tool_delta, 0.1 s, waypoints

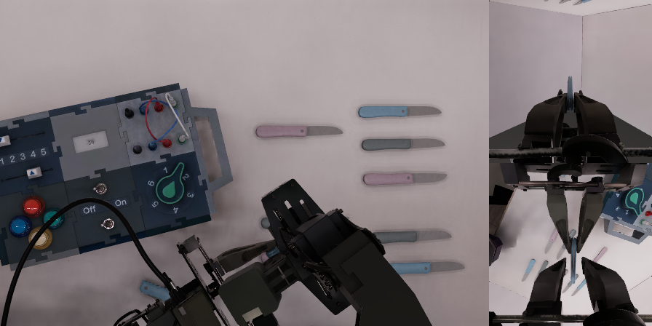R 135 632 -41, -1 100 2, -54 -2 84, 26. L 112 645 -56, 84 -1 54, -54 1 84, 8. Camera 844, 11 99 9, 99 -11 0

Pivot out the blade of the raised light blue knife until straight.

R495499478494500501501 L504499499500501500492
